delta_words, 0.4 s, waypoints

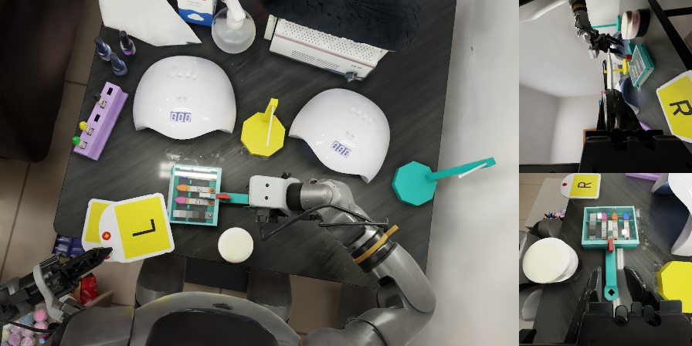R 73 805 60, -66 75 4, 8 1 100, 32. L -167 742 -34, 88 1 47, -5 100 7, 3. Camera 859, 11 99 13, 99 -11 0

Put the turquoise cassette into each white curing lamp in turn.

R left 2 down 7 tipaway 0 open 1 L right 0 tipaway 0 close 3
